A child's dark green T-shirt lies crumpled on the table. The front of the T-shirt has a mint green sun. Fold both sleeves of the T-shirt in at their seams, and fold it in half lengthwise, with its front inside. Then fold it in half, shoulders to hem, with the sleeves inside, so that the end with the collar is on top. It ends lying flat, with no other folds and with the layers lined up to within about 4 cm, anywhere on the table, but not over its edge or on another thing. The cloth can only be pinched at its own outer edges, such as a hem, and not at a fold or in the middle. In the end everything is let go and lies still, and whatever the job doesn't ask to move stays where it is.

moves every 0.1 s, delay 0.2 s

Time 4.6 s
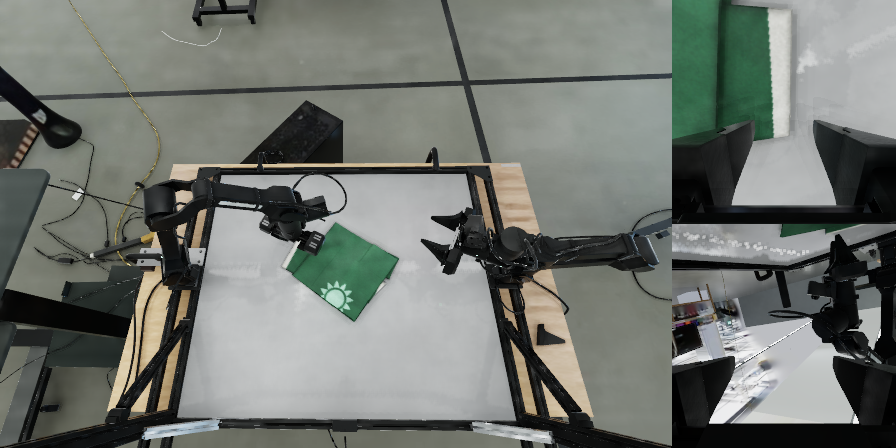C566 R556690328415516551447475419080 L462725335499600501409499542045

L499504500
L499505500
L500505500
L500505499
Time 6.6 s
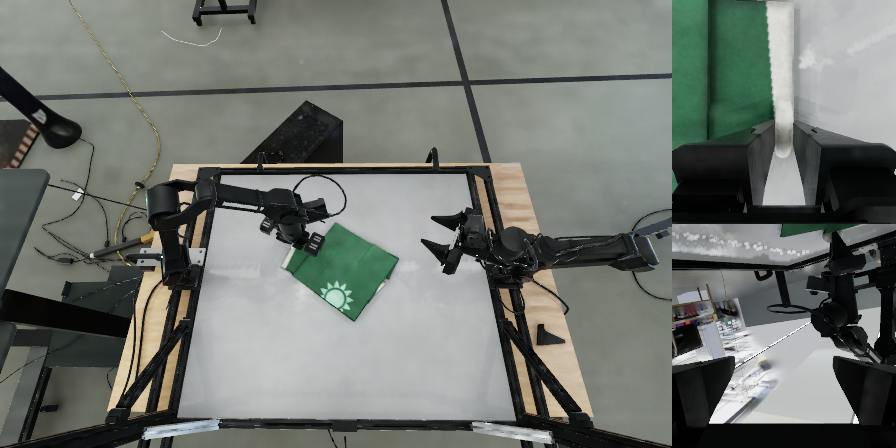C566 R556690328415516551447475419080 L462727335499600501409499541012

hold
L502476501504504495490
L504452502508508491490
L509440504510511488490
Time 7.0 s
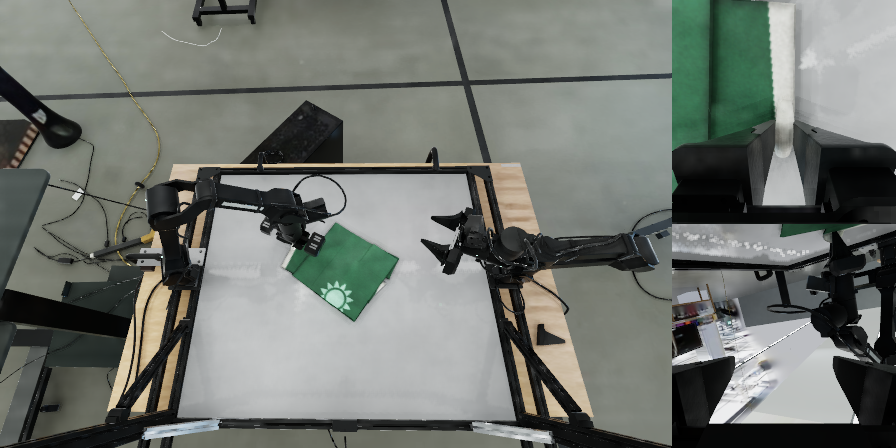C566 R556690328415516551447475419080 L462725335502600502410501543012

L510440505510512488490
L512441506509513487490
L513442506509512487490
L514442506510512487490
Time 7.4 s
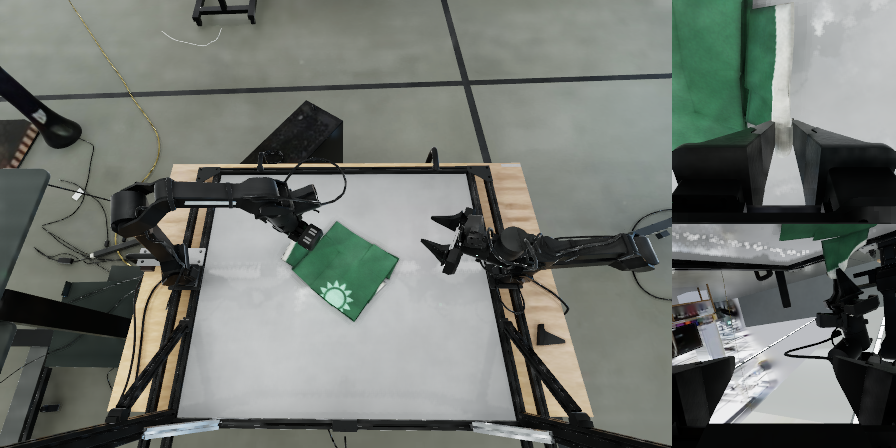C566 R556690328415516551447475419080 L466705337517598512418507556012

L514441506510513487490
L514442506510513487490
L515441506510512487490
L516441506510510486490
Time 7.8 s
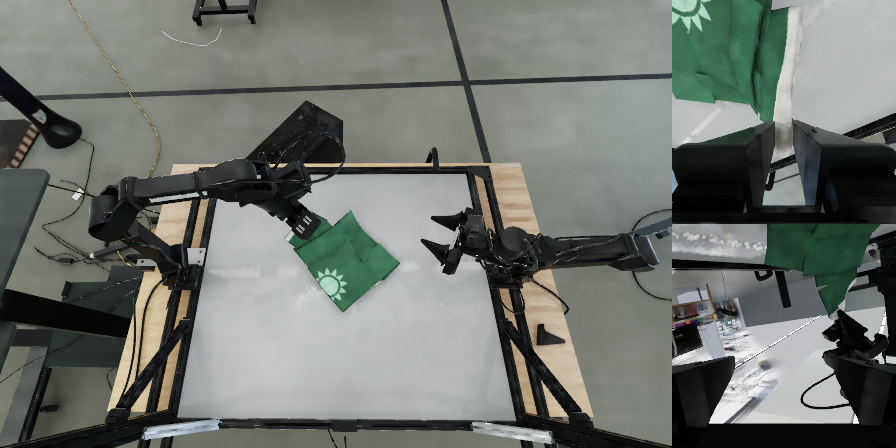C566 R556690328415516551447475419080 L472683340537591519431513571012

L515440506509509486490
L514440506509509486490
L515440506509509485490
L516440506509507484490
